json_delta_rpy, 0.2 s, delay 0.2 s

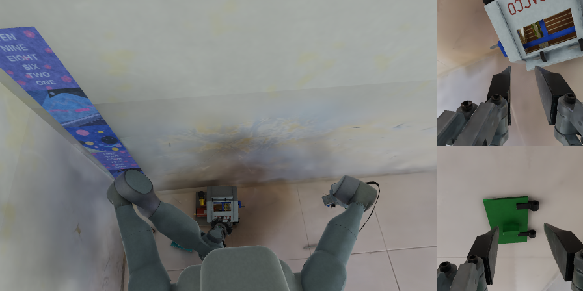R 369 -663 66, 7 -46 -89, 99 13 2, 45. L 289 -9 275, 48 -26 -83, 49 87 1, 22. Camera 64 36 1572, 41 -3 -91, -8 -100 -1

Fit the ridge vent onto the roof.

{"right": {"position": {"x": -0.9, "y": -8.0, "z": -2.6}, "rotation": {"roll": -0.5, "pitch": 0.0, "yaw": -0.2}, "grip": 0.45}, "left": {"grip": 0.21}}
